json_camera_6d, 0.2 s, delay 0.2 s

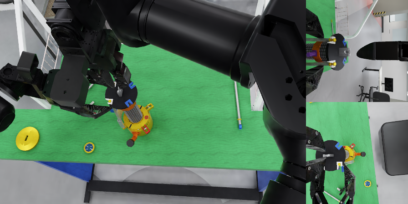R -83 -41 667, 15 39 91, -97 -11 20, 15. L -95 -11 747, 98 17 4, -15 92 -37, 57. Camera 874, -16 -39 -91
{"right": {"position": [-0.083, -0.041, 0.667], "rotation": [-0.179, 0.914, -0.363, -0.973, -0.110, 0.204], "gripper": 0.015}, "left": {"position": [-0.095, -0.011, 0.747], "rotation": [0.097, -0.356, -0.929, -0.145, 0.919, -0.367], "gripper": 0.057}}

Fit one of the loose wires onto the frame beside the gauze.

{"right": {"position": [-0.052, -0.044, 0.651], "rotation": [-0.438, 0.832, -0.340, -0.898, -0.385, 0.215], "gripper": 0.015}, "left": {"position": [-0.096, -0.011, 0.747], "rotation": [0.097, -0.356, -0.929, -0.145, 0.919, -0.367], "gripper": 0.016}}
